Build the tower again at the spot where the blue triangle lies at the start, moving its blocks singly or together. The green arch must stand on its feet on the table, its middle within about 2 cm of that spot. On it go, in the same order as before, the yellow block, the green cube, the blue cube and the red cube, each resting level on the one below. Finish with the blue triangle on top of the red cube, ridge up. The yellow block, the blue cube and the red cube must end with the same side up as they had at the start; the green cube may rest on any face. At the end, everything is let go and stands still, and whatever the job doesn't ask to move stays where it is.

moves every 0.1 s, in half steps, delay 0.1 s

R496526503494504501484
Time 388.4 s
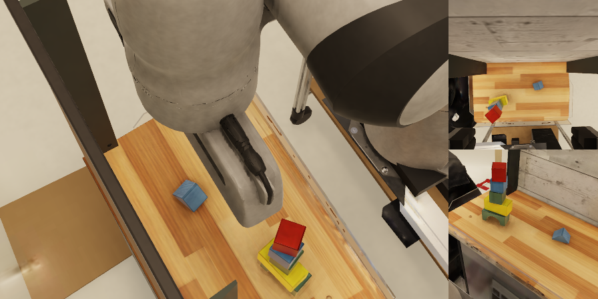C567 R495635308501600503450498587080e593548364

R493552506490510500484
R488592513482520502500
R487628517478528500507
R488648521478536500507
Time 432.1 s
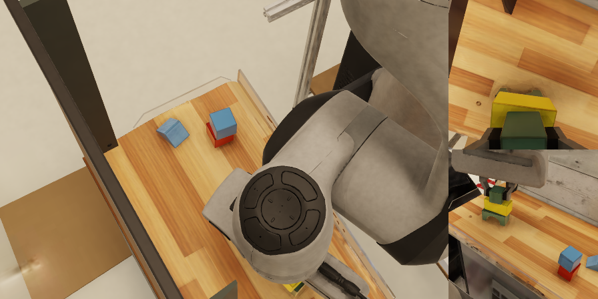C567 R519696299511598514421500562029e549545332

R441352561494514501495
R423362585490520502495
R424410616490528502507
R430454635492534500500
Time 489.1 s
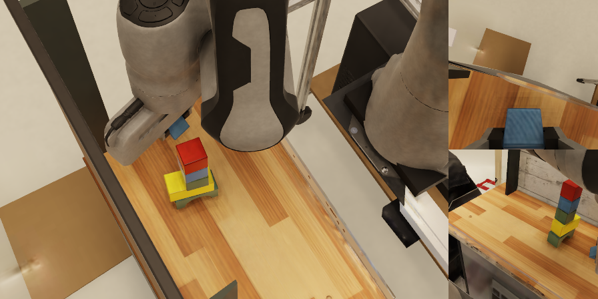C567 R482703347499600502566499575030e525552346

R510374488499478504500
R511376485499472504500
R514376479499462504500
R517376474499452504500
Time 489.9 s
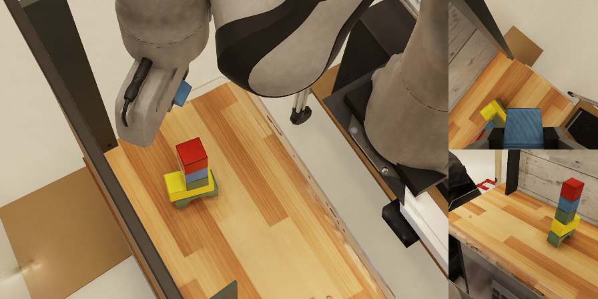C567 R485670340499600500531500595030e571541352

R519464453499432504500
R517480454499430504500
R516504448501430504500
R517522445500430502500
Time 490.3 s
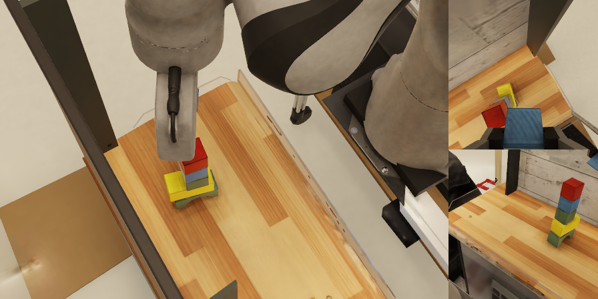C567 R488664333498600499496501600030e581543357

R514550446500440502500
R506574450501448504500
R498566468501468504500
R491554484502482502500
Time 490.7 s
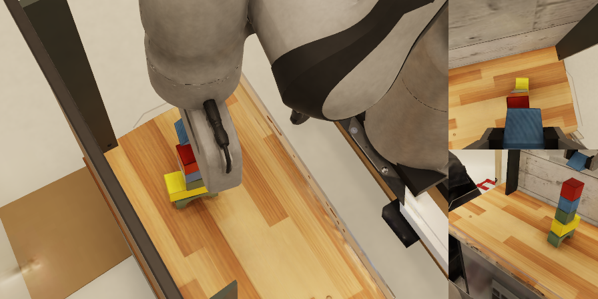C567 R492668326497600497466501594030e578543358

R485534495504492499500
R479520498
R479510498
R477508497
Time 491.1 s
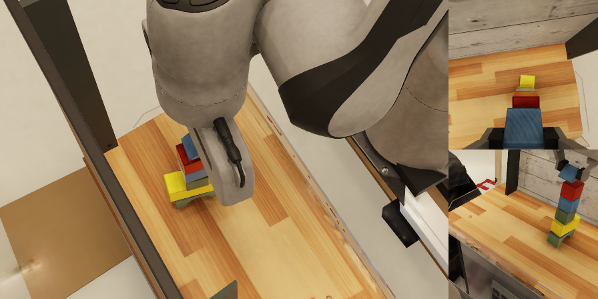C567 R493672325498600498462501592030e573542356

R479508498
R485510497
R491510498
R498506498
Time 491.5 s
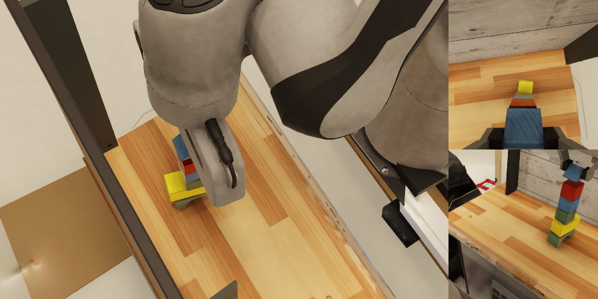C567 R491673325496600498461500592030e570542355

hold
hold
R504494499
R504494499
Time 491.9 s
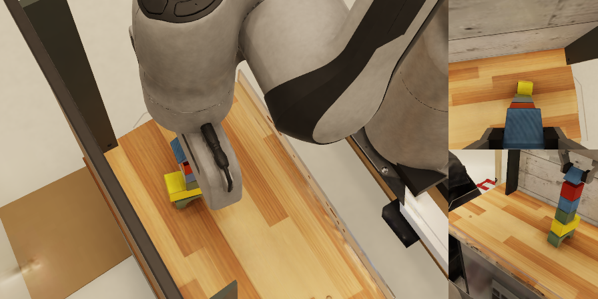C567 R490674324497600499461500592030e567541354

R504494499
R504494499
R504494499
R504494499
R504494499
R502500500
R502508500
R504510499
R504512499
R504512499
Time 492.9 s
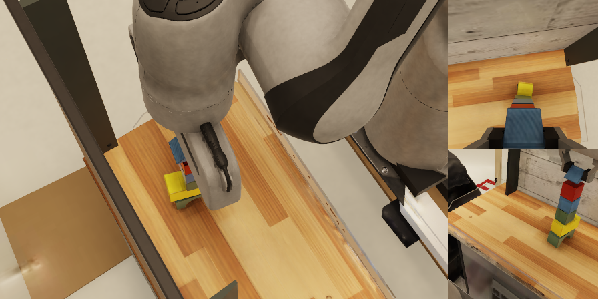C567 R490674324496600499461500592030e568541354

R504512499
R504512499
R504512501
R504496501500500500540
R502478500500500498540
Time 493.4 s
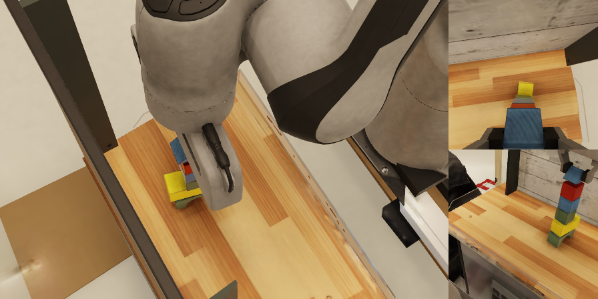C567 R490674324496600499461500592034e568541354

R500442500500500500540
R500410500500500500519
R500388500498500500510
R500380500498500502508
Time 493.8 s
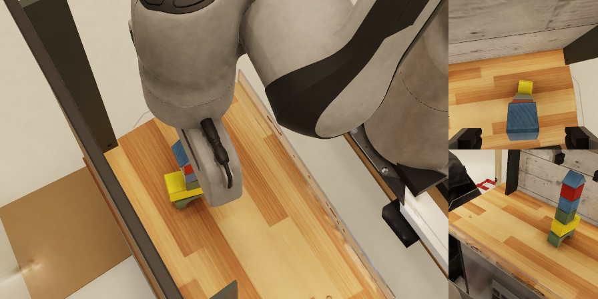C567 R490670324498600499461500592070e572542357

R504410499498500502508
R506442501500500502508
R508472500500500500508
R507488503502500498508
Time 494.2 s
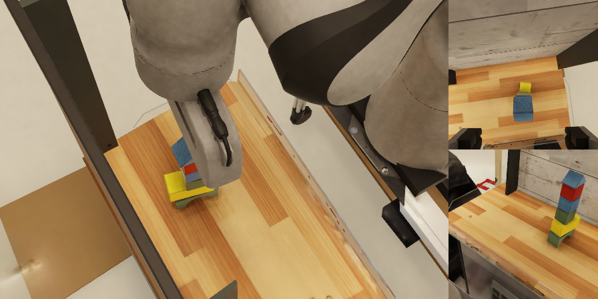C567 R490658324496600498461501592070e585545363

R507494503502500498508
R507494503502500498508
R505492503502500498508
R502492502500500500508
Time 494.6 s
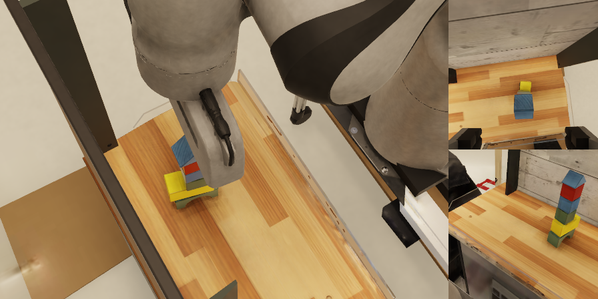C567 R490658324497600498461500592070e586545363

R500490502500500500508
R498492502498500500508
R498494500498500500508
R498496500498500500508
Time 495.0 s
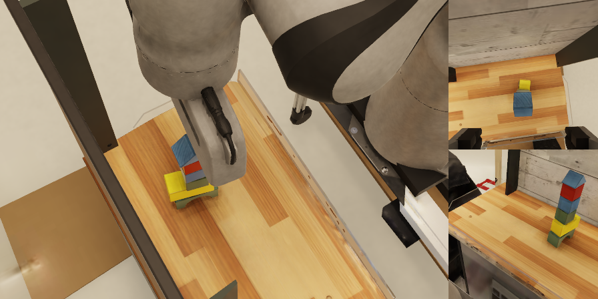C567 R491657324497600499461500592070e587545363

R500500498500500500508
R500502498500500498508
R500502498500500498508
R500502498500500498508
R500502498500500500508
R500502498500500500508
R500502498498500500508
R500502498498500500508
R500502498498500500508
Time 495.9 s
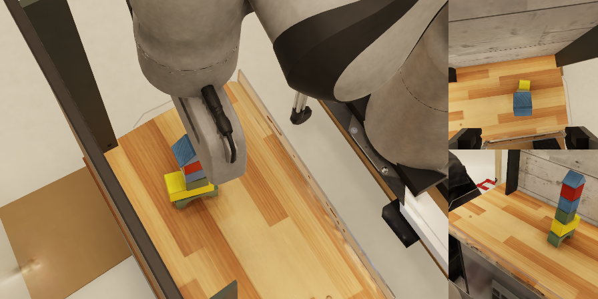C567 R491656324496600499461500592070e587545363

R498502498500500500508
R498502500500500500508
R498502500500500500508
R498502500500500500508
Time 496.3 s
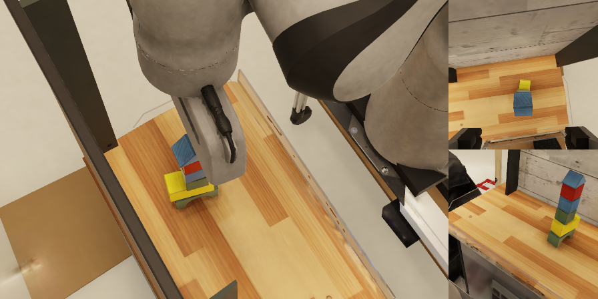C567 R491656324496600499461500592070e587545363

R498502500500500500508
R498502500500500500508
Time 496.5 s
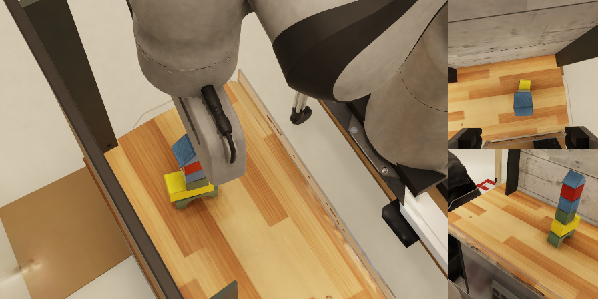C567 R491656324497600499461500592070e587545363

done
